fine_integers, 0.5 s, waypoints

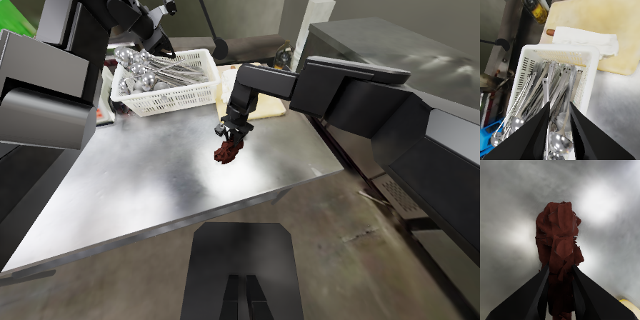R 530 55 25, -28 24 -93, 59 81 3, 28. L 761 267 226, 57 -24 -79, -77 -50 -40, 30. Base. Camera 215 24 437, 50 0 -86, 1 -100 1
53031,5467,2513,-8554,-26547,-2061,2821,76112,26740,22631,-24465,15207,-9797,3017,0,0,0

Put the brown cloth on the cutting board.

52763,5298,7123,-10036,-25763,-2009,0,76112,26740,22616,-24482,15202,-9801,2981,-9,-3,2
